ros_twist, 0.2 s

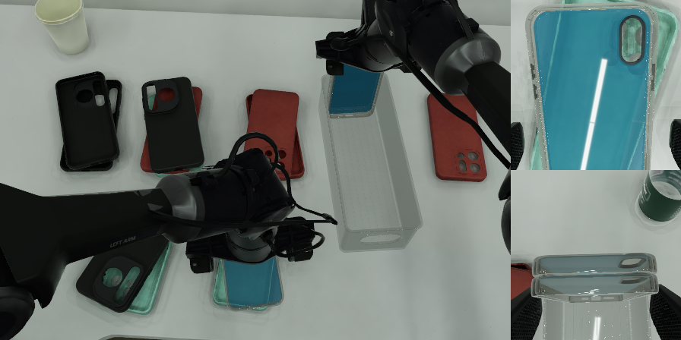R 531 -137 133, 51 7 -86, 12 -99 -1, 74. L 273 -2 28, 10 2 -100, 21 -98 0, 99. Camera 20 -28 691, 50 4 -86, 8 -100 0

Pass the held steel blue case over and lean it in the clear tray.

right_twist: {linear: {x: 0.000, y: 0.000, z: 0.000}, angular: {x: 0.00, y: 0.00, z: 0.00}}
right_gripper: {position: 0.064}
left_twist: {linear: {x: -0.001, y: 0.002, z: -0.001}, angular: {x: 0.00, y: 0.00, z: 0.00}}
left_gripper: {position: 0.100}
